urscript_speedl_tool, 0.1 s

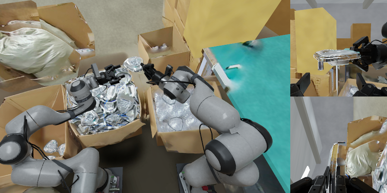R -39 719 697, -72 -5 69, -9 100 -2, 15. L -166 743 683, 92 -8 38, 38 1 -92, 88. Camera 1551, -2 84 54, 100 3 0

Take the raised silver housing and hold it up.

speedl(in_tool([0.000, 0.000, 0.000, 0.00, 0.00, 0.00]), a=5) # right
rq_move(255) # right
speedl(in_tool([-0.010, 0.009, 0.102, -0.02, 0.19, 0.00]), a=5) # left
rq_move(0) # left
